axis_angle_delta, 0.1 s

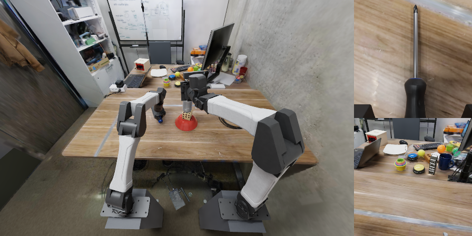R 504 -29 238, 94 18 -29, 19 -98 1, 56. L 521 173 16, 39 22 -89, 42 -91 -5, 30. Camera -58 22 632, 69 2 -73, 2 -100 -1

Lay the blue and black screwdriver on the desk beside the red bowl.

right position: -0.9 -0.3 0.6; rotation: 0.50 -0.87 0.02 0.3; gripper: 5.9
left position: -3.8 0.4 5.4; rotation: -0.08 -0.19 -0.98 13.3; gripper: 1.5
